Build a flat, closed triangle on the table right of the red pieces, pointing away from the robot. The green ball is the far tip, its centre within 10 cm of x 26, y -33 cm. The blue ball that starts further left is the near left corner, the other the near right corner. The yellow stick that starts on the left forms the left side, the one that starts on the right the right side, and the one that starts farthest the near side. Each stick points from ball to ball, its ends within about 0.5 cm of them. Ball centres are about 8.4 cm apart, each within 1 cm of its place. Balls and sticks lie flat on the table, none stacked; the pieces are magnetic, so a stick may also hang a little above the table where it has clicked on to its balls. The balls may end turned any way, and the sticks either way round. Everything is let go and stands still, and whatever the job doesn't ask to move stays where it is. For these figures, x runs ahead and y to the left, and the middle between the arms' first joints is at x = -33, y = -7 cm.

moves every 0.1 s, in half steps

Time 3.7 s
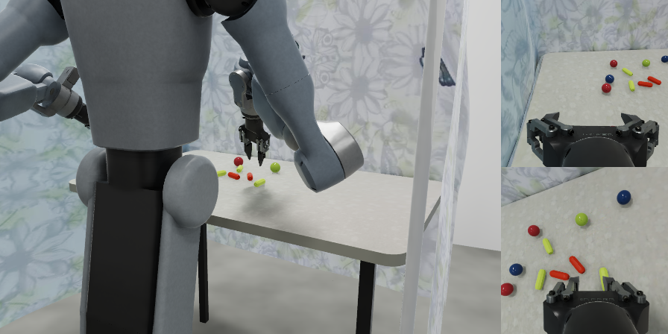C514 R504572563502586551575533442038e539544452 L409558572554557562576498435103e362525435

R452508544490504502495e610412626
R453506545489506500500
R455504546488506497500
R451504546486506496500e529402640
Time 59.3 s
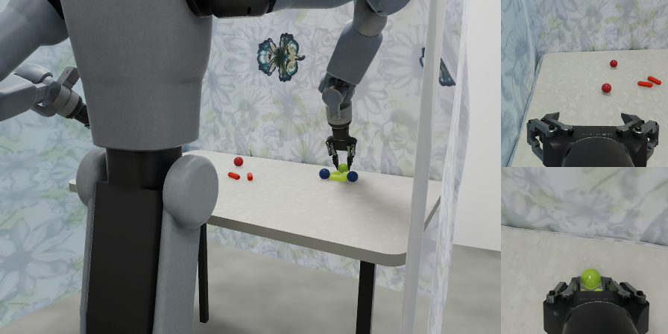C514 R577586593519589541591500459034e572463491 L409558572554557562576498435103e362525435

hold
hold
R495506496
R494510493
R495508491499500502514
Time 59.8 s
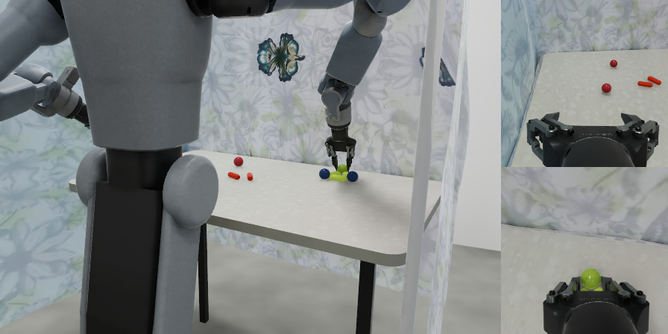C514 R576586592519589541591500459034e572463491 L409558572554557562576498435103e362525435

R498504495499500502513
R501500498500500500511
hold
R499486497
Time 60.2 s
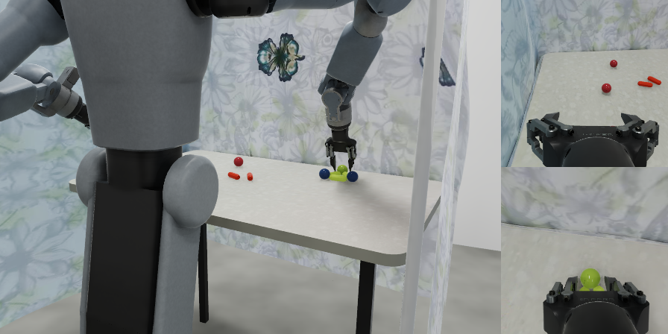C514 R576586592518589541591500459046e572463491 L409558572554557562576498435103e362525435

R499470497
R501452498499500502505
R498442499499500502505
R495436491500500500534
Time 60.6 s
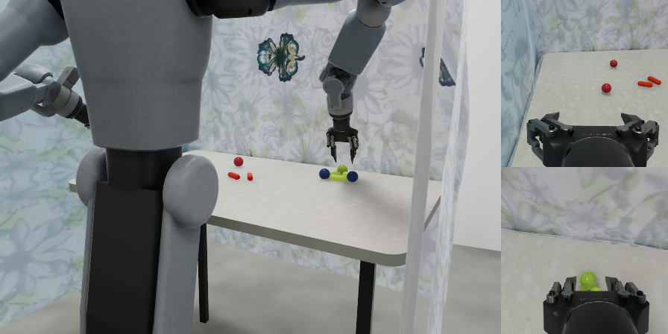C514 R576577591518590540591500459054e574458487 L409558572554557562576498435103e362525435

R488440483500500500531
R484450473500500500540e516480459
R480458471500500500528e516484459
R481470474499498502519
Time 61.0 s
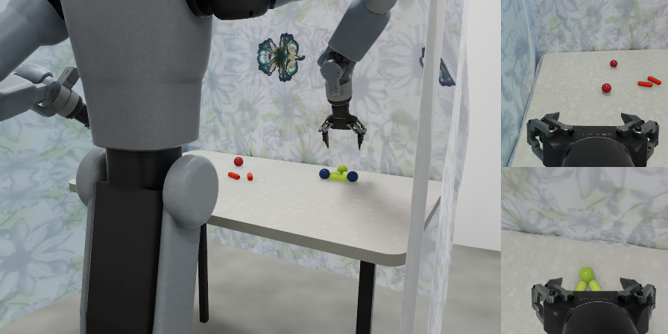C514 R574568586519590540591499458099e576453481 L409558572554557562576498435103e362525435

R482478481499498502507
R491484485
R492488488
R495492491
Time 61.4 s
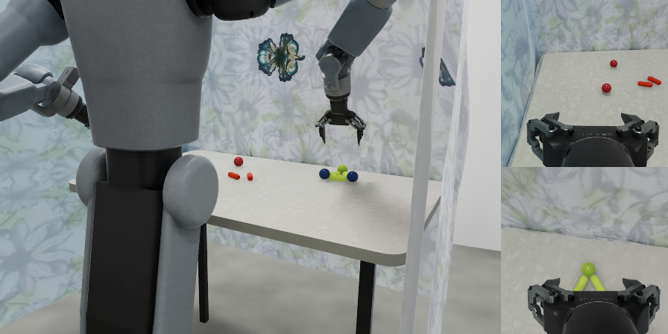C514 R572565584518590540591500459102e577452478 L409558572554557562576498435103e362525435

R495494491
R496496494
hold
hold
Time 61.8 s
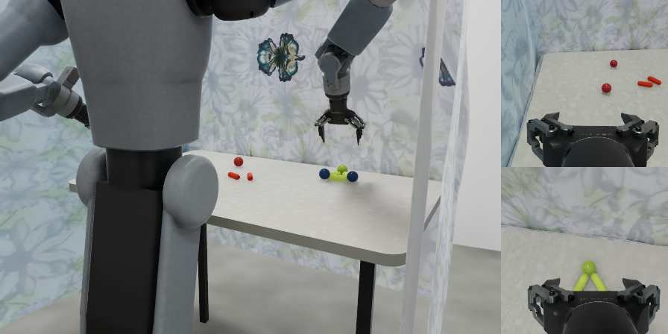C514 R572564583518590540591500459102e578451477 L409558572554557562576498435103e362525435

hold
hold
hold
hold
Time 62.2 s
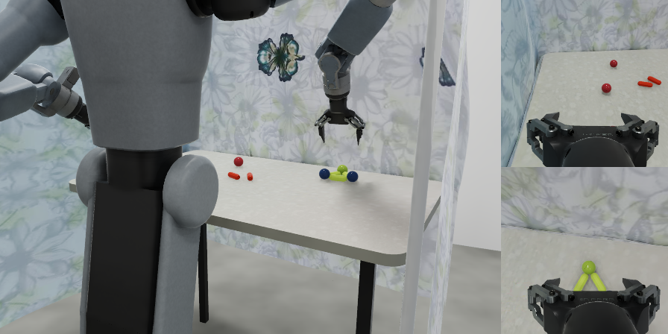C514 R572564583518590540591500459102e578451477 L409558572554557562576498435103e362525435

hold
hold
hold
hold
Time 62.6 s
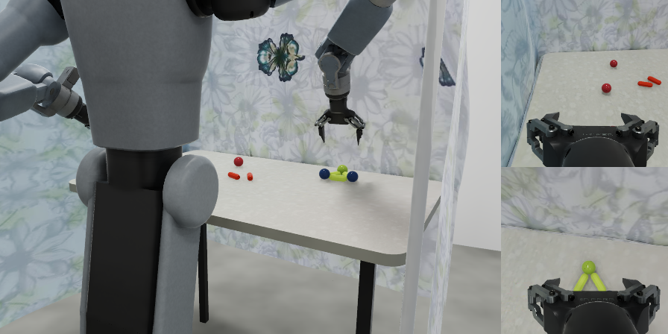C514 R572564583518590540591500459102e578451477 L409558572554557562576498435103e362525435

hold
hold
hold
hold
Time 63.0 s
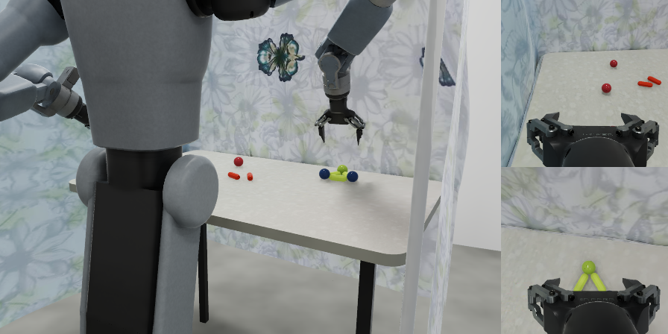C514 R572564583518590540591500459102e578451477 L409558572554557562576498435103e362525435

done
